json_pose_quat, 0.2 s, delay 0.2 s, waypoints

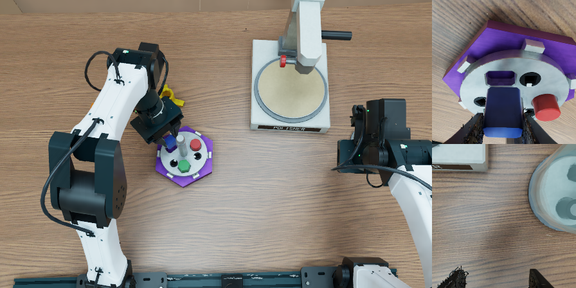R 263 -265 124, 31 -4 -95, -6 -100 2, 41. L 331 144 83, -25 -23 -94, 63 -78 2, 25. Camera 26 45 903, 33 -1 -94, -3 -100 1
{"right": {"position": [0.263, -0.265, 0.124], "rotation": [0.017, 0.987, -0.029, 0.155], "gripper": 0.041}, "left": {"position": [0.331, 0.144, 0.083], "rotation": [0.067, 0.929, 0.327, -0.157], "gripper": 0.025}}

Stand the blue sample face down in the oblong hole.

{"right": {"rotation": [0.016, 0.988, -0.026, 0.154], "gripper": 0.042}, "left": {"position": [0.329, 0.146, 0.075], "rotation": [0.060, 0.929, 0.327, -0.164], "gripper": 0.000}}
